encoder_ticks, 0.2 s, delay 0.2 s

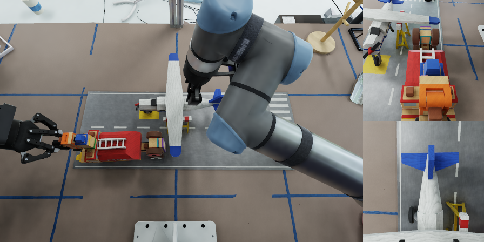R joints 39 -43 95 -95 113 154, 510 -49 190, 10 13 -99, -100 -1 -10, 61. L joints -43 -88 -102 -165 -132 2, 357 320 159, 1 -65 -76, -100 -2 1, 31. Camera 226 -18 691, 35 -1 -94, -1 -100 1
2488,1562,3126,971,3336,3798,61,1555,1043,887,172,551,2075,31

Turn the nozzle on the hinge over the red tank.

2488,1562,3126,971,3336,3798,62,1554,1048,846,271,555,2118,0
